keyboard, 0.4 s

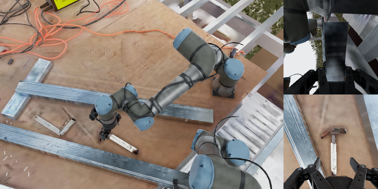R -161 1157 450, 0 100 0, 53 0 85, 88. L 170 1260 204, 8 20 98, -5 98 -20, 46. Camera 1287, 0 86 51, 100 0 0

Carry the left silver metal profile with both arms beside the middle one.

R> x1 L> a3 r16 s8 k5 e1 j1 x40
